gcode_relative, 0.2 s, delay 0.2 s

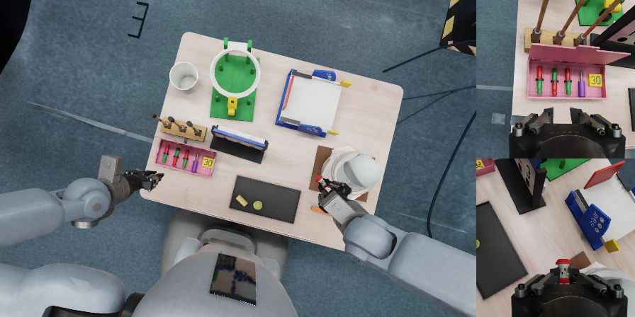R 312 -206 178, 35 18 -92, 84 -48 23, 13. L 209 271 127, 26 -25 -93, 0 -97 26, 26. Camera 273 36 1138, 4 1 -100, 26 -97 0

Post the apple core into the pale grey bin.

T1 G91 G1 X5.4 Y-21.5 Z3.5 A-0.8 B-1.7 C-3.2 S0.0
T2 G91 G1 X0.0 Y0.0 Z0.0 A0.0 B0.0 C0.0 S25.9
